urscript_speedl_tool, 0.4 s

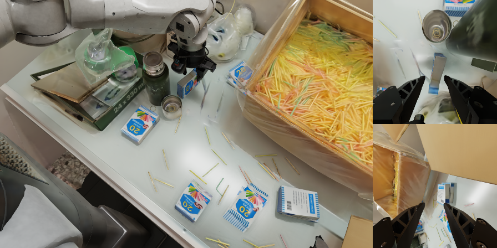R 266 624 -8, 35 52 78, -5 84 -54, 43. L 15 701 474, -1 100 1, -85 -2 53, 44. Camera 776, 0 92 40, 100 0 0

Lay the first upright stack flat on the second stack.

speedl(in_tool([-0.001, 0.001, 0.000, 0.00, 0.00, 0.00]), a=5) # right
rq_move(119) # right
speedl(in_tool([-0.001, 0.001, 0.021, 0.00, 0.00, 0.00]), a=5) # left
rq_move(119) # left
